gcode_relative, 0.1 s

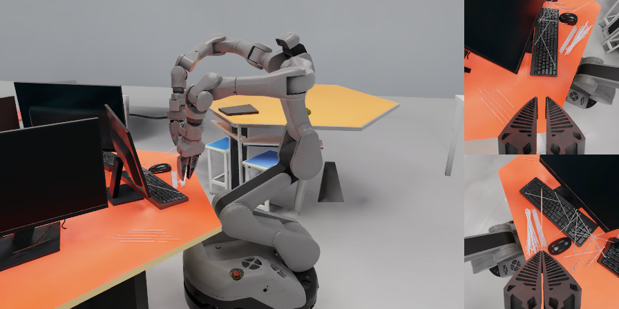R 326 -179 136, 13 33 -93, 92 -38 0, 0. L 369 303 165, 12 -26 -96, -91 -42 0, 20. Base. Camera 620 1833 814, -26 -90 -34, -96 27 0

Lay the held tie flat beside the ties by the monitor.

T1 G91 G1 X-0.6 Y27.3 Z-0.5 A0.4 B-0.2 C2.5 S0.0
T2 G91 G1 X-8.1 Y-22.5 Z4.5 A-0.6 B-0.1 C-4.3 S21.2
